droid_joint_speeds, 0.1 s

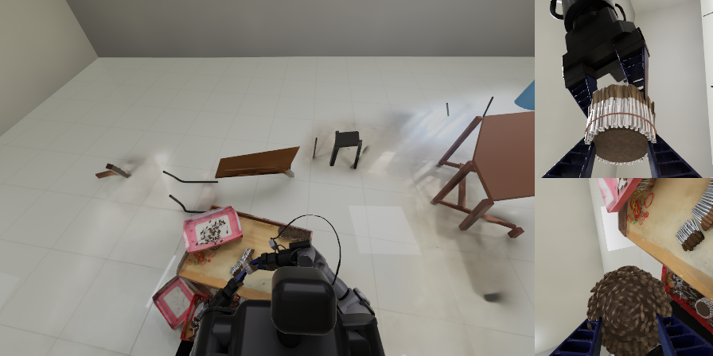R joints -34 -20 33 -106 -74 62 -43, 297 151 215, 4 90 -43, -3 -43 -90, 48. L joints 20 21 -5 -87 156 70 -32, 287 165 209, 66 -66 35, 36 -14 -92, 48. Camera -45 49 1302, 63 3 -77, 3 -100 -1

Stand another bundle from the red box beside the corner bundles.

[0.00, 0.00, 0.00, 0.00, 0.00, 0.00, 0.00, 0.95, 0.00, 0.00, 0.00, 0.00, 0.00, 0.00, 0.00, 0.89]
